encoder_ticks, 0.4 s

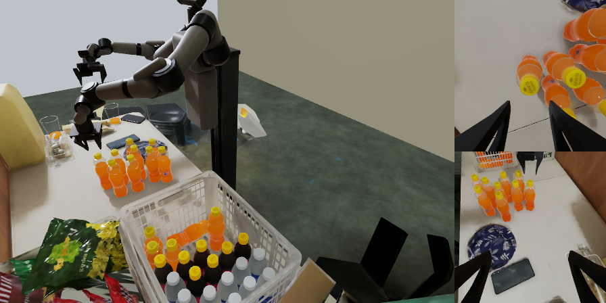R joints 36 78 61 -111 50 13 -90, 421 -353 353, 22 80 -56, 96 -27 0, 89. L joints -62 24 -69 -85 -6 27 -70, 523 10 216, -6 -14 -99, -93 38 1, 44. Torso joints 680. Base. Camera 571 1003 772, -47 -68 -56, -82 57 0
2461,2933,2748,782,2621,2191,1020,89,1339,2317,1261,1082,1976,2352,1247,44,680,0,0,2048

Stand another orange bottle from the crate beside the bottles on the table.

2461,2933,2748,782,2621,2191,1020,89,1267,2454,1282,997,2032,2307,1196,45,680,0,0,2048
